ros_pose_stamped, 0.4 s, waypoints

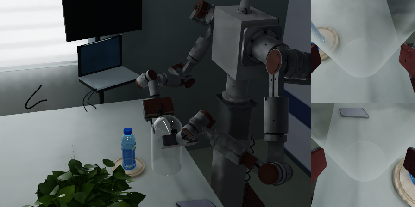R 359 -18 194, 0 76 -65, 100 0 -1, 84. L 358 131 200, 1 -76 -65, -100 -1 -1, 84. Base. Camera 788 1541 1128, -22 -87 -44, -97 24 0
right_pose: {position: {x: 0.3591, y: -0.0177, z: 0.1944}, orientation: {x: -0.645, y: -0.641, z: -0.291, w: 0.297}}
right_gripper: {position: 0.0840}
left_pose: {position: {x: 0.3584, y: 0.1309, z: 0.1995}, orientation: {x: 0.645, y: -0.641, z: 0.300, w: 0.290}}
left_gripper: {position: 0.0840}
base: {forward: 0.0000, left: 0.0000, turn_left: 0.000}

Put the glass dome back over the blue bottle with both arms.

right_pose: {position: {x: 0.3618, y: -0.0193, z: 0.2115}, orientation: {x: -0.645, y: -0.641, z: -0.290, w: 0.298}}
left_pose: {position: {x: 0.3611, y: 0.1289, z: 0.2163}, orientation: {x: 0.644, y: -0.640, z: 0.300, w: 0.292}}
